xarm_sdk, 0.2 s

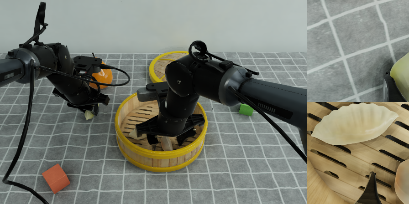R 385 8 36, 13 8 -99, 26 -97 -4, 55. L 512 204 19, 29 -15 -94, -30 -95 6, 21. Camera 16 41 503, 73 -1 -68, 0 -100 0
right.set_servo_cartesian([385.4, 7.7, 36.1, -177.5, -8.2, 14.5])
right.set_gripper_position(467)
left.set_servo_cartesian([511.7, 204.2, 19.2, 176.5, -18.8, -16.6])
left.set_gripper_position(176)

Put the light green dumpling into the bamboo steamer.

right.set_servo_cartesian([384.1, 2.0, 57.5, -177.3, -8.7, 14.4])
right.set_gripper_position(480)
left.set_servo_cartesian([511.2, 204.2, 22.1, 176.5, -18.8, -16.6])
left.set_gripper_position(0)
